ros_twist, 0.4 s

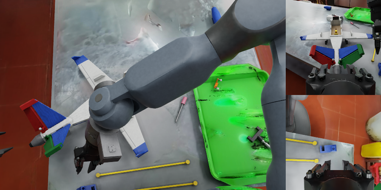R 281 160 105, -18 46 -87, 19 88 43, 29. L 422 322 188, 19 -75 -64, -98 -20 -5, 49. Camera 113 41 900, 38 -16 -91, -38 -92 0

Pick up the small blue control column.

right_twist: {linear: {x: -0.022, y: 0.001, z: -0.015}, angular: {x: 0.04, y: -0.03, z: 0.12}}
right_gripper: {position: 0.027}
left_twist: {linear: {x: -0.001, y: -0.001, z: 0.000}, angular: {x: 0.00, y: 0.00, z: 0.00}}
left_gripper: {position: 0.050}
